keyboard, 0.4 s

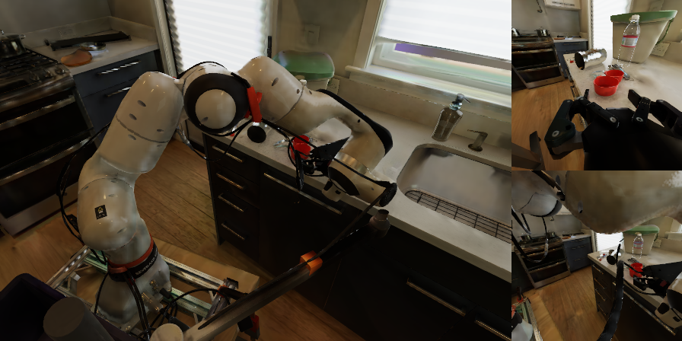R 192 603 790, -42 30 86, 90 0 44, 84. Camera 651, 0 65 76, 100 0 0

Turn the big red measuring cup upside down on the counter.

> a18 f20 w41
